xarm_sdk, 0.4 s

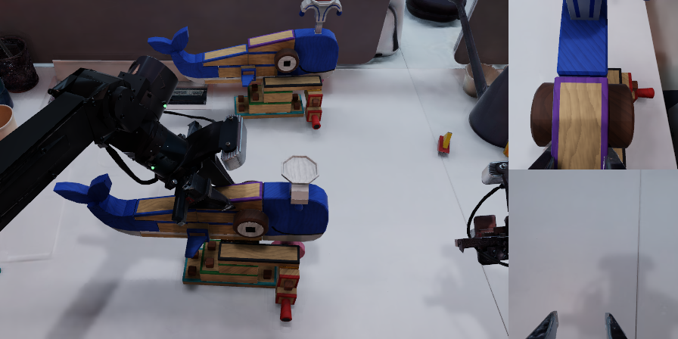R 342 -335 168, 57 6 -82, 11 -99 0, 30. L 383 37 200, -3 -70 -71, -100 3 0, 31. Camera 6 2 707, 64 0 -77, 1 -100 1
right.set_servo_cartesian([342.1, -335.4, 167.8, 179.9, -35.2, 6.2])
right.set_gripper_position(290)
left.set_servo_cartesian([382.9, 37.0, 199.7, 179.8, -44.7, -91.8])
left.set_gripper_position(301)

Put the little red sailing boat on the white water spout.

right.set_servo_cartesian([342.2, -335.3, 167.8, 179.9, -35.3, 6.2])
right.set_gripper_position(288)
left.set_servo_cartesian([383.8, 38.4, 197.1, 180.4, -43.7, -92.2])
left.set_gripper_position(175)
